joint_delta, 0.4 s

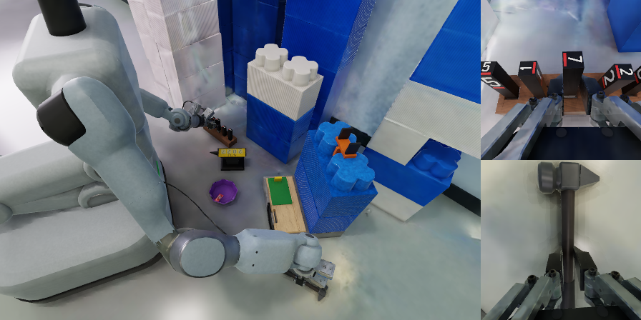R joints -37 48 -8 45 107 -36 40, 448 -534 14, 11 -12 -99, -75 -67 0, 14. L joints 80 -56 0 -94 -53 -3 -47, 386 332 87, 69 32 -65, 42 -91 1, 18. Camera 160 -642 1022, 21 58 -79, 94 -35 0

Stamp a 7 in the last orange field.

R498499500498499503498486 L491490506526506489512482
